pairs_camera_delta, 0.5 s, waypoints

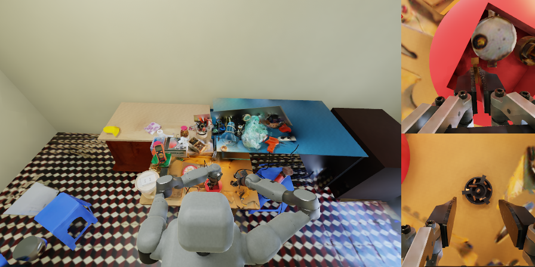R 287 425 1359, -20 35 91, 89 -33 33, 49. L 92 458 1337, -1 69 73, 81 -43 41, 5. Camera 1317, 1 -69 -72

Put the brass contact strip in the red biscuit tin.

R: position x=+0 y=+0 z=+0 rotation rx=+0.0 ry=+0.0 rz=-0.1 grip=-1 | L: position x=+0 y=+12 z=+10 rotation rx=-0.2 ry=+0.5 rz=+0.6 grip=-5
